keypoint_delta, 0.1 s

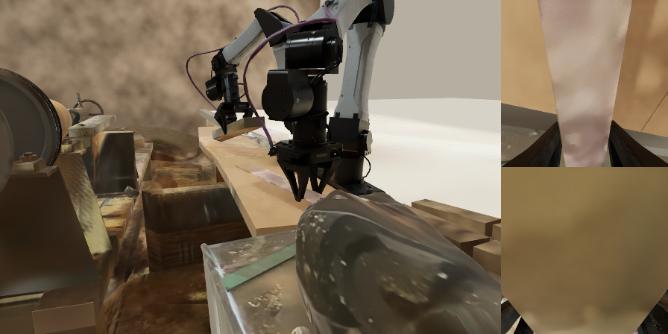R -50 156 1093, 13 91 -39, 93 2 36, 74. L 103 192 546, 2 100 0, 88 -2 48, 37. Camera 263, 0 25 97, 100 1 0

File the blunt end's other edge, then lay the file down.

R500500500538501515462499486 L490463528456492540520493577
